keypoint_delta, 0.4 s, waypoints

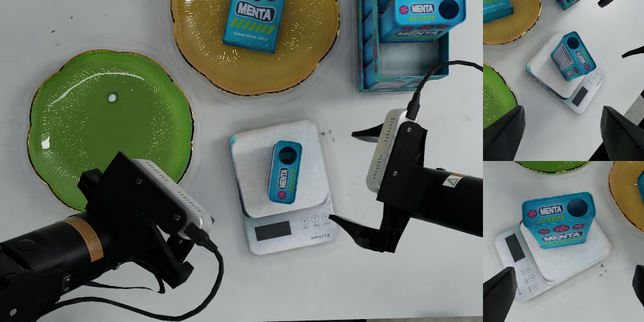R 121 653 -19, -62 77 15, 27 3 96, 99. L -78 558 -45, 53 83 20, 71 -30 -63, 63. Camera 805, -2 100 0, 100 2 0

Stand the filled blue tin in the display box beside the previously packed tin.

R474499509505498481486497495 L484492487511489495507501498
